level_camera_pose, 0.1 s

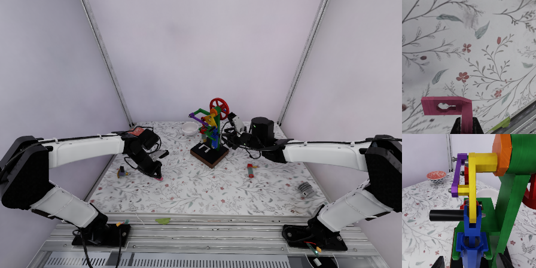R 97 427 521, -71 25 66, 68 -1 73, 46. L -210 576 396, 31 95 2, 83 -26 -49, 9. Camera 666, -1 64 77, 100 2 0
R524607380429525566568499573046 L448644349531595502583474451009

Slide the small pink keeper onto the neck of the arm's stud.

R524607380430525566569499573047 L454633357553584512581455462000
